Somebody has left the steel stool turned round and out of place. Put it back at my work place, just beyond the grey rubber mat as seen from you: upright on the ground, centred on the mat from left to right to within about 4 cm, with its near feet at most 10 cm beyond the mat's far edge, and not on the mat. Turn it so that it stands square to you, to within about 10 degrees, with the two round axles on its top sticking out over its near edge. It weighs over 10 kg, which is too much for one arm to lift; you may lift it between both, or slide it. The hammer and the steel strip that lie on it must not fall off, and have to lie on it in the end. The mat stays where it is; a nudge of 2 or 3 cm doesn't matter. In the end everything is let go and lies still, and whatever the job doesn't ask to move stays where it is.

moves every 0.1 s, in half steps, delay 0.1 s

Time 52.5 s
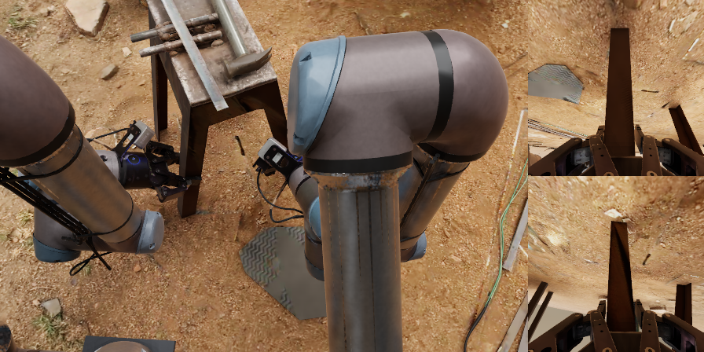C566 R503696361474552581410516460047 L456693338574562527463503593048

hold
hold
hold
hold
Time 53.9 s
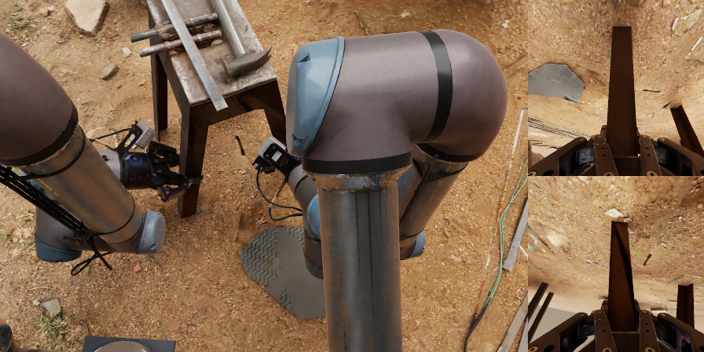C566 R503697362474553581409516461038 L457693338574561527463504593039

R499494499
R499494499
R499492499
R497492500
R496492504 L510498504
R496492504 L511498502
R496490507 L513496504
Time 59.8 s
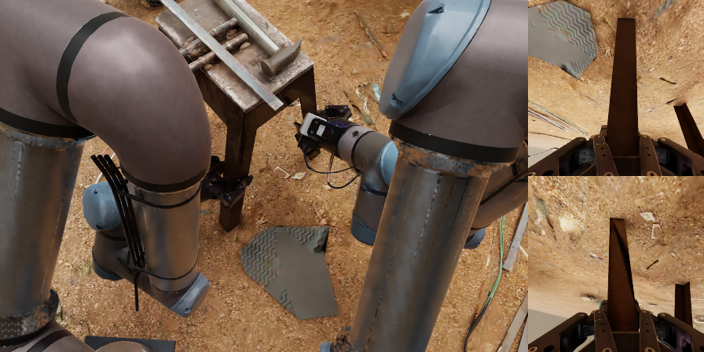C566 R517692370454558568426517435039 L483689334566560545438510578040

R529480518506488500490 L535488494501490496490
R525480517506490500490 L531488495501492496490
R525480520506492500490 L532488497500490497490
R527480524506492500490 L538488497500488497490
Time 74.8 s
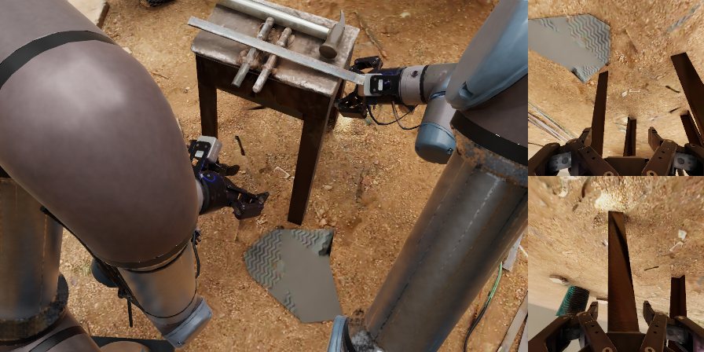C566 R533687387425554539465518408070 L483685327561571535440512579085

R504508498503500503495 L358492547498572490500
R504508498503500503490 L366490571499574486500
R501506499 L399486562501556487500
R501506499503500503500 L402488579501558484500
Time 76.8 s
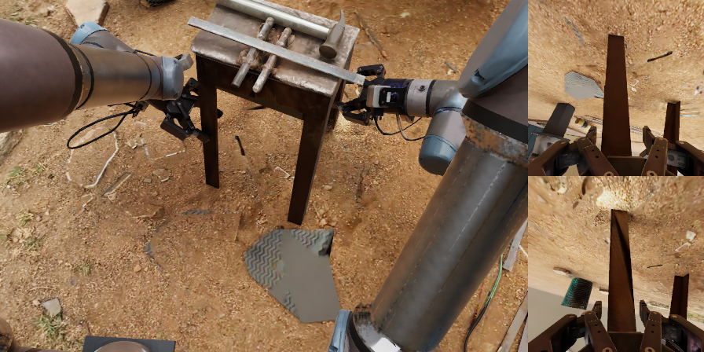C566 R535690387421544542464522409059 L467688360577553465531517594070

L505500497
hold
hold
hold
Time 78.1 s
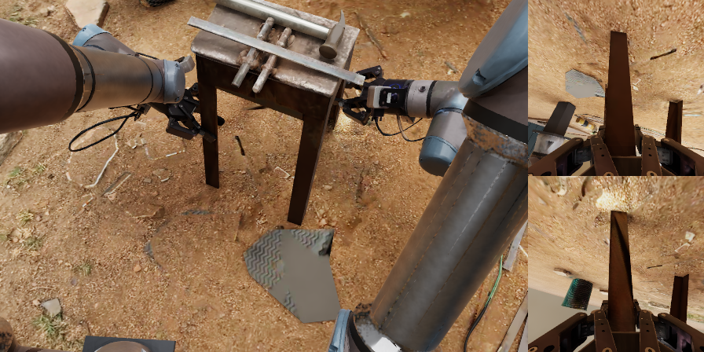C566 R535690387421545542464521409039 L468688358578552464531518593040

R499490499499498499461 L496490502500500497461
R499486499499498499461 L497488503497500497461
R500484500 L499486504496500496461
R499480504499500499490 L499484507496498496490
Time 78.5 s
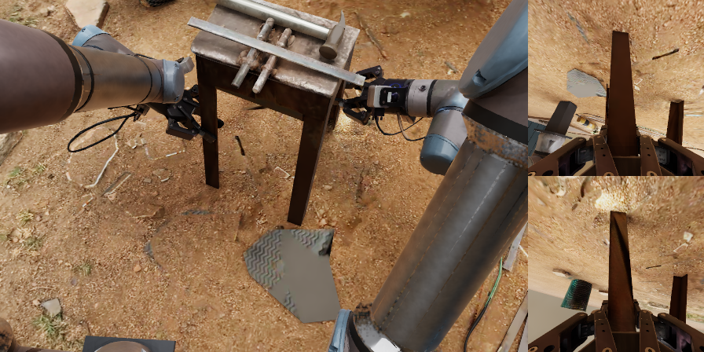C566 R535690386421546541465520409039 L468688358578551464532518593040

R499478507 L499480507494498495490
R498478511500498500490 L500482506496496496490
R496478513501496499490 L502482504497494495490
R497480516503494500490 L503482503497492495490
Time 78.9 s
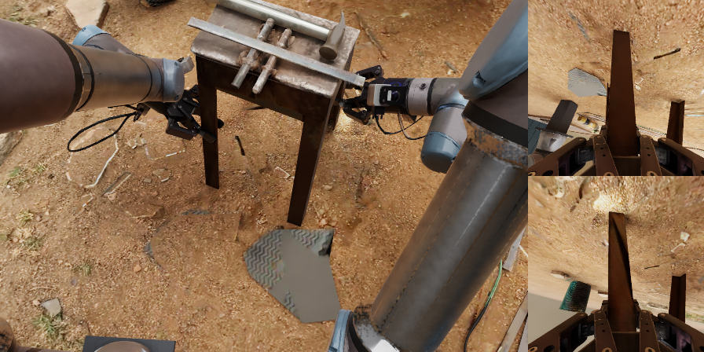C566 R535690386421547540465518408039 L468687358578551463532519593040

R497480516504492498490 L503482500498490496490
R497480519506490500490 L504482498498488496490
R495478520506488500490 L507484495498488496490
R495478520506488500490 L507482493498486496490
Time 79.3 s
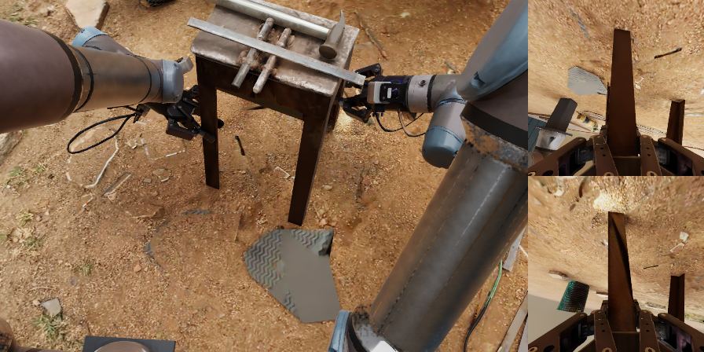C566 R535690387421548538467518407039 L468687358579550464530520593040

R495478520506488500490 L507482493498486496490
R496476523506486500490 L507484493501488496490
R496476523506486500490 L508484491501486496490
R496474523506486500490 L509484490501486496490
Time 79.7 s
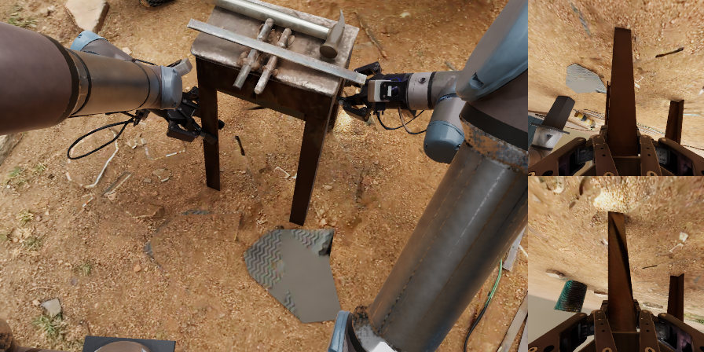C566 R535690387419548535470517406040 L468687357580549466528520594041

R496474523506488500490 L511482488501482496490
R495476520506490500490 L509482487500484497490
R497476521506488500490 L508484491500486497490
R496474523504486498490 L508484491500486497490
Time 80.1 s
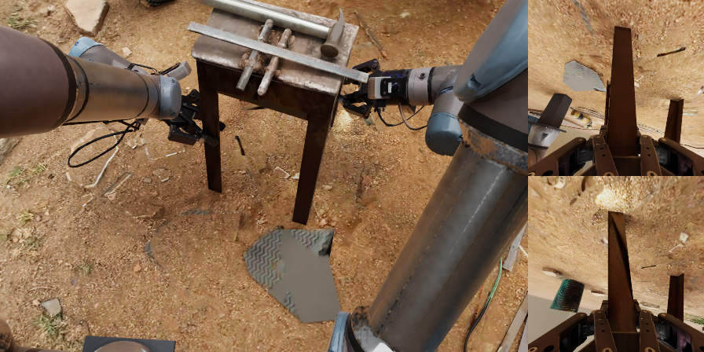C566 R534689388418548532474518405039 L469686355582549470522520595041

R496474523506488500490 L509484492500486497490
R496472523506486500490 L509484492501486496490
R494472524506484500490 L511484491501484496490
R494472524506486500490 L512482489501486496490
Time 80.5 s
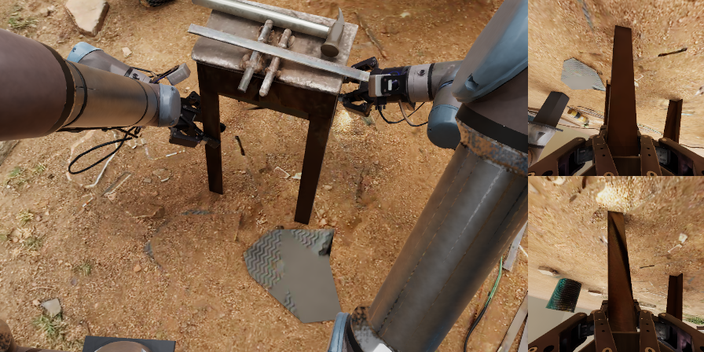C566 R534689389417549529477517404040 L470686355583548473520520596041

R494472524506486500490 L511482488501486496490
R493470526506486500490 L514482488501484496490
R494472524506486500490 L512480487501484496490
R494472524506486500490 L511482491501486496490
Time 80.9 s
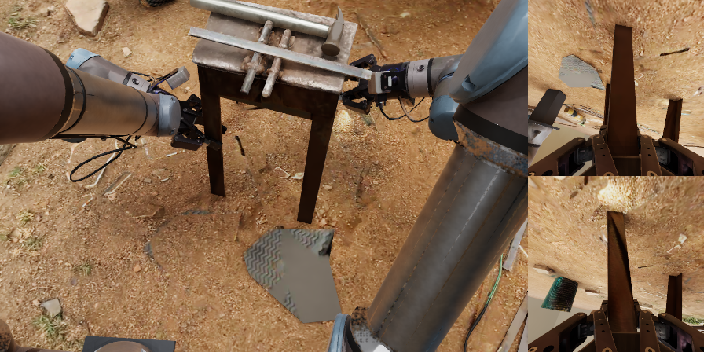C566 R533689389417549525481517403040 L471686353584548476516520597042

R493472526506486500490 L511482491501486496490
R493472526506486500490 L512480489501486496490
R491472525506486500490 L514480491501486496490
R491472525506486500490 L512480492501486496490
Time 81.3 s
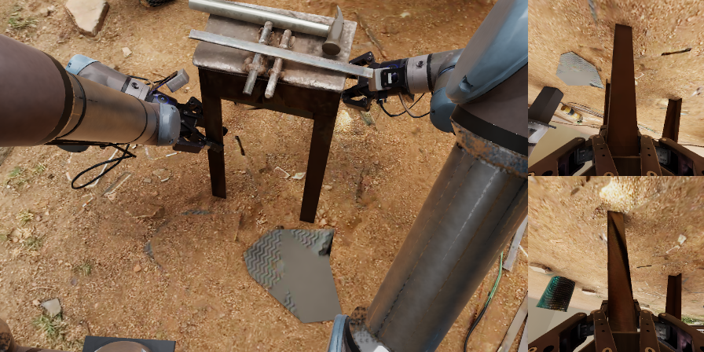C566 R533689390416549523483517403040 L471686352585548479513520597042

R490470526506484500490 L514480491501486496490
R490472526507486501490 L514480491501486496490
R490470526507486501490 L515480489501486496490
R490472526507486501490 L515480489501486496490
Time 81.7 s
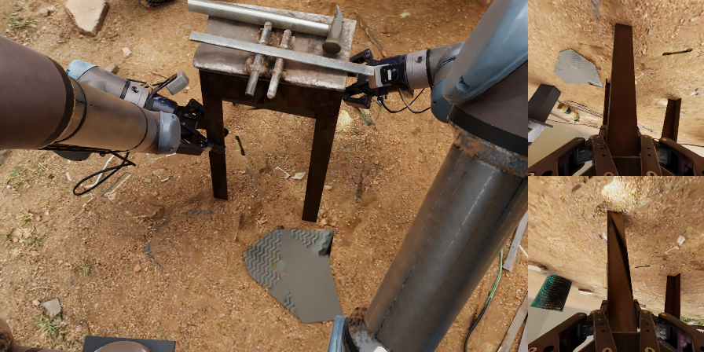C566 R532689391416550520487517402040 L472686351586548482509520598042

R489470528507484501490 L515480489501486496490
R487472526507484501490 L516480488501484496490
R491476522504488501490 L516480488501486496490
R490476523504486501490 L518480489501484496490
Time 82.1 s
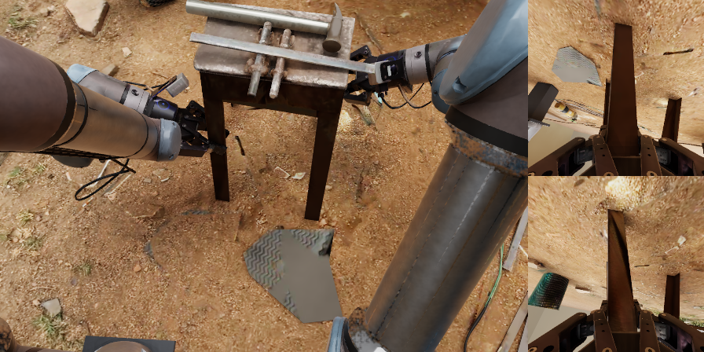C566 R531688392415550516491517402040 L473685350587548485506520598042

R490476523504488501490 L516480491501486496490
R489476525504486501490 L516480491501486496490
R486474525504484501490 L519480488500484494490
R487474523504486501490 L518480489500486494490
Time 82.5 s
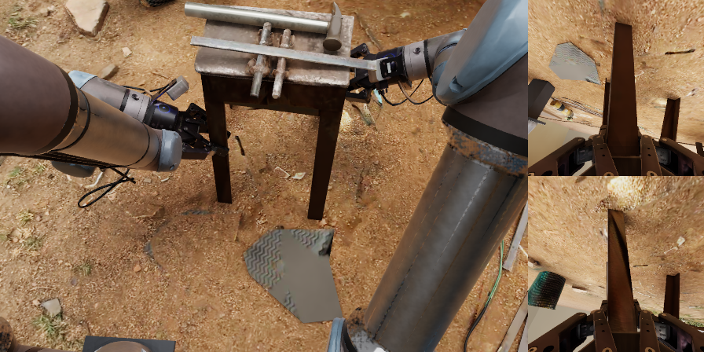C566 R531687392415550514495517402040 L474685349587547489501520598042

R484474524504484501490 L518480489501488496490
R486476522504486501490 L518482489501488496490
R487476521504486501490 L519482488501486496490
R487474521504486501490 L516482491501488496490
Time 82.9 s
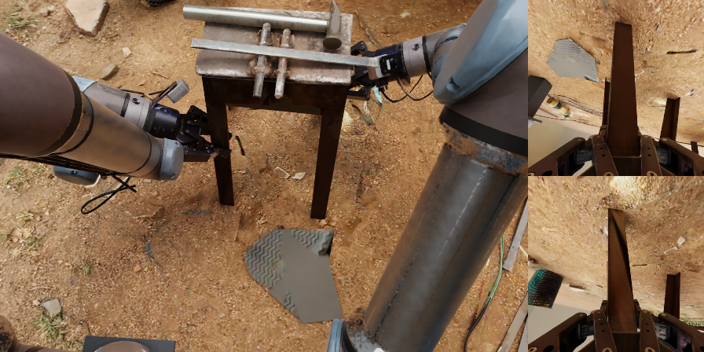C566 R530687393414550510499517401040 L476684348588547493497521598042

R487476518504488501490 L512484495501490496490
R487476518504490501490 L514484494501490496490
R487476518504488501490 L514486494501492496490
R487476518504490501490 L512486495501492496490
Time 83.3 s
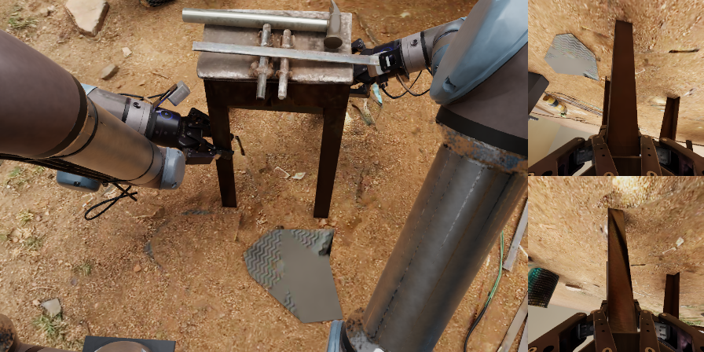C566 R529687394414550507502517401040 L476684347588547495495521598042

R489478515504492501490 L512486495501492496490
R489478515504492501490 L511486497501492496490
R491480510504494501490 L510488498501494499490
R491482510506494503490 L510488498503494500490
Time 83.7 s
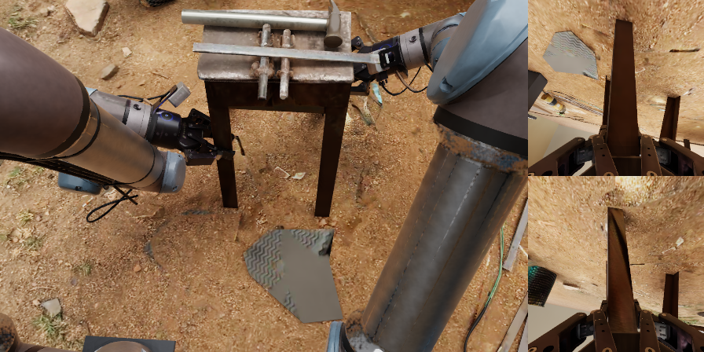C566 R529686394414551505504517402040 L477684347589546497492521598043

R491482508506494503490 L507490498
R491482508507494504490 L506492500503496503490
R492482506507494504490 L504492501
R492484506506494505531 L503494503503498503530
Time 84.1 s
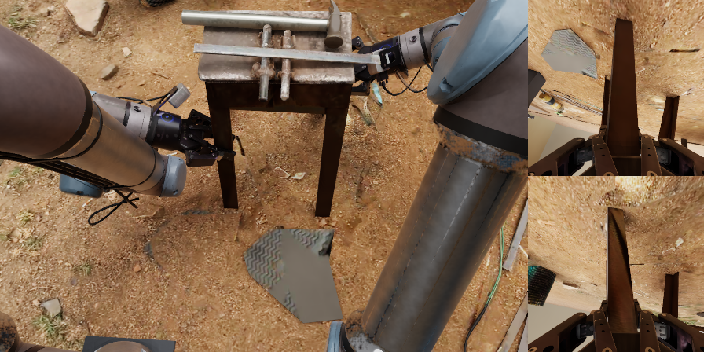C566 R529686394414550505505517402041 L477683347588547499491520597043

R492486503506494505531 L500494503503498503530
R492488503506496505531 L499496504503500503530
R493490502506496505531 L499496504504500504530
R494492500506496505527 L499498504504500504530
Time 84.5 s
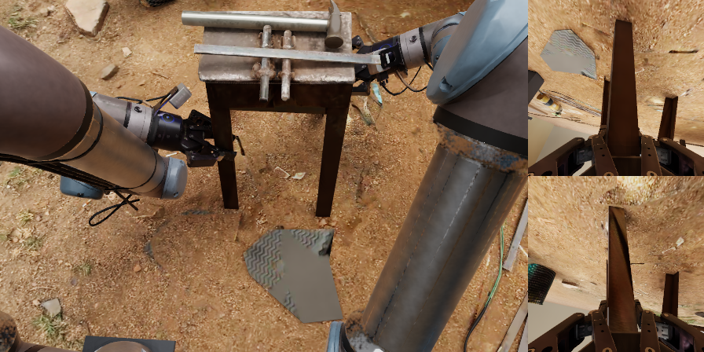C566 R528686394413549504506519402058 L478682347588548500490519598055

R497494500504498504513 L497504503502500504517
L497504503
hold
R500498500
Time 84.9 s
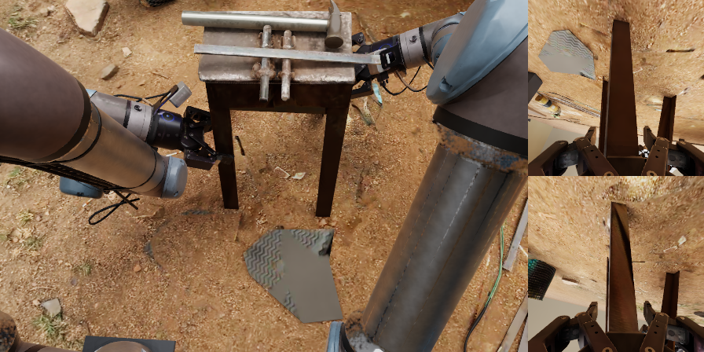C566 R528685394412548504507520402071 L477683347587549500490518598073

R500498497 L497500503
R501498496 L499498504
R500500500 L500500500
R500500500
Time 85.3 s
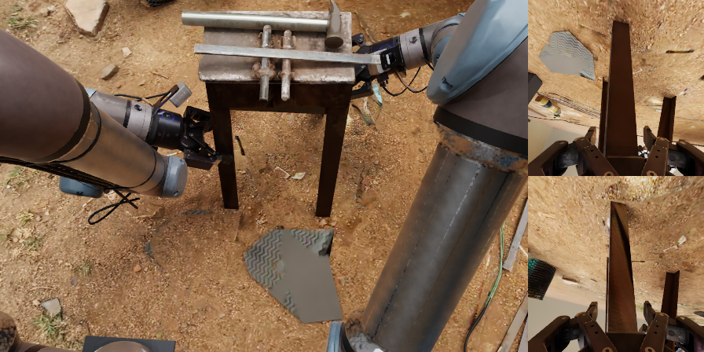C566 R528685393412548504506520402071 L477683347587549500490518598073

hold
hold
hold
hold
hold
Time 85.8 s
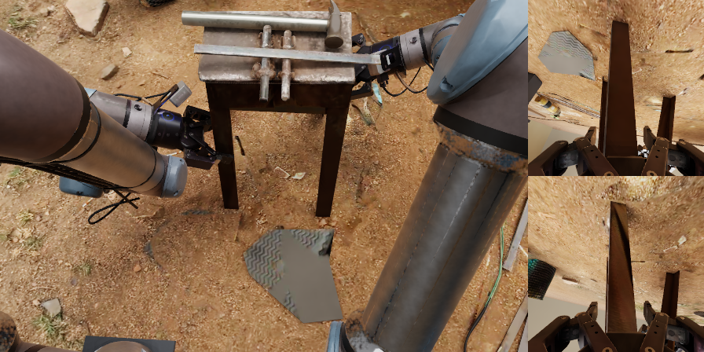C566 R528685394412548504506520402071 L477683347587549500490518598073

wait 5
R508496500 L493496502
R514494499 L485494502
R534488498500500500505 L465490501500500500505
R554484497500500500505 L446482503500500500505
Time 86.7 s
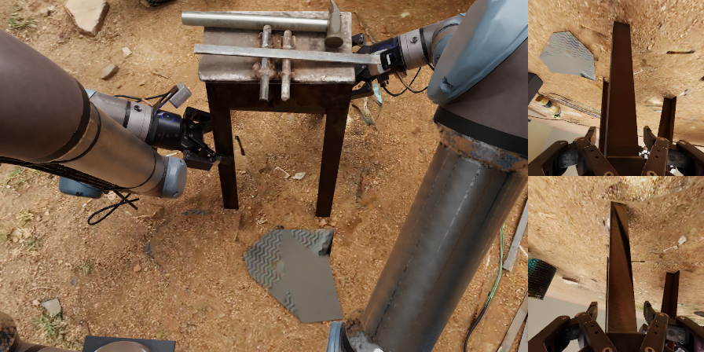C566 R529685393412548504506520402071 L476683347587549500490519598073

R578478497500500500510 L422474503500500500510
R596472498500500500510 L404468502500500500510
R600470496500500500509 L401468503501500501511
R599470497500500500508 L402468501503500500508
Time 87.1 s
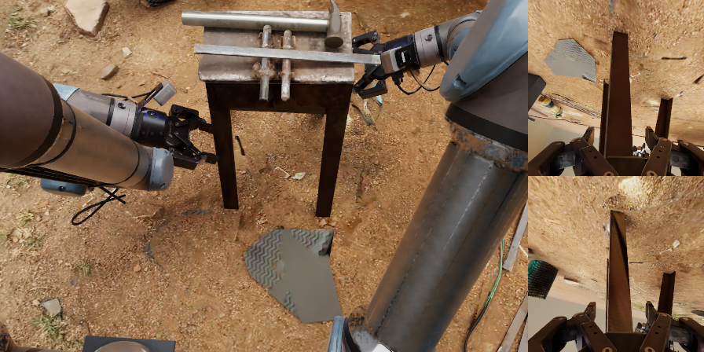C566 R538682393412548504506520402080 L467680347587549499490519598080

R582476496500500500505 L419472500503500500507
R566480498500500500505 L435478501
R545486498 L456484501
R528492498 L473488503
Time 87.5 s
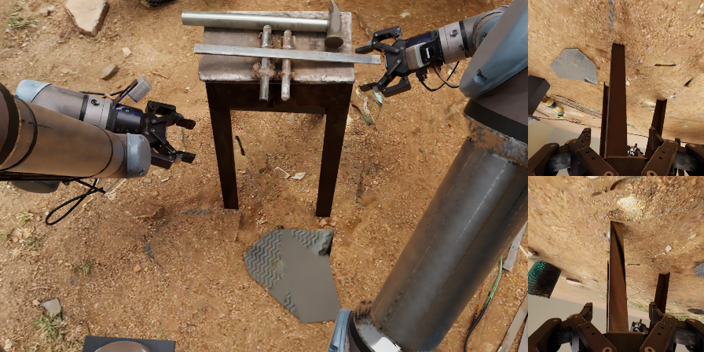C566 R547679393412548504506520402085 L458678347587549500490519598086

R516494501 L485492502
R508498500 L493494502
R504498501 L496496502
L497496503
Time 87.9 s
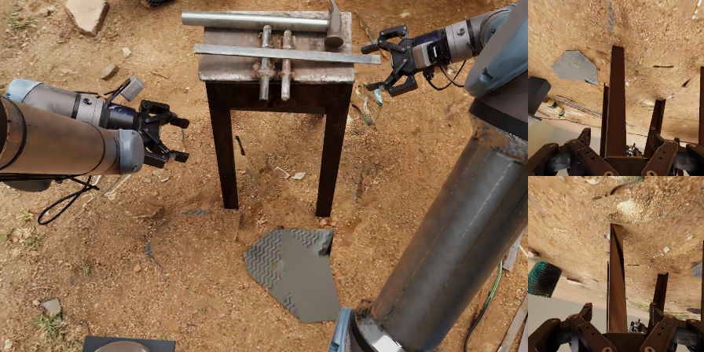C566 R549679393412548504506520402086 L456677347587549500490518598087

L499498501
hold
hold
hold
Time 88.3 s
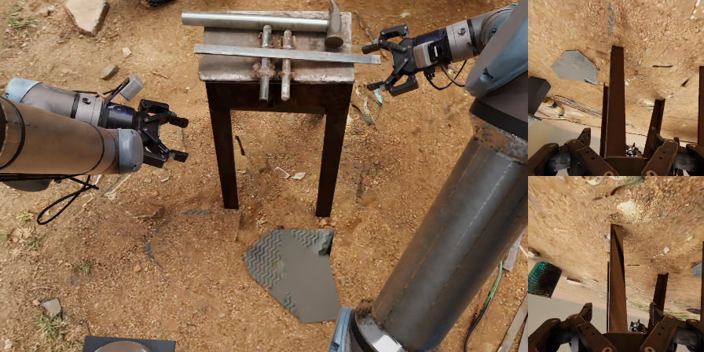C566 R549679393412548504506520402086 L456677347587549500490518598087

hold
hold
hold
hold
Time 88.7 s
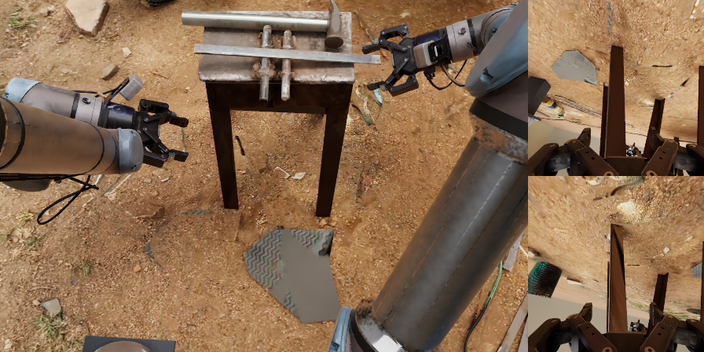C566 R549679393412548504506520402086 L456677347587549500490518598087

hold
hold
hold
hold
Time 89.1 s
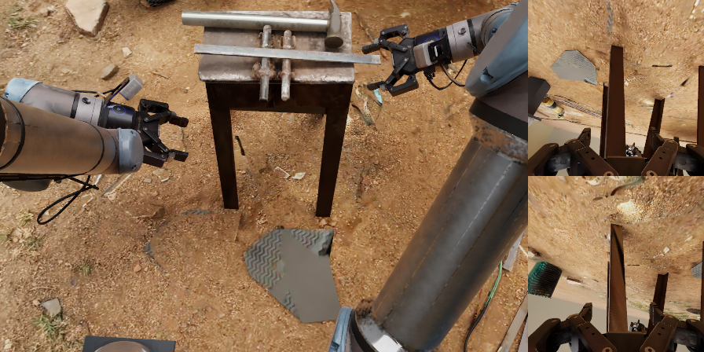C566 R549679393412548504506520402086 L456677347587549500490518598087

done
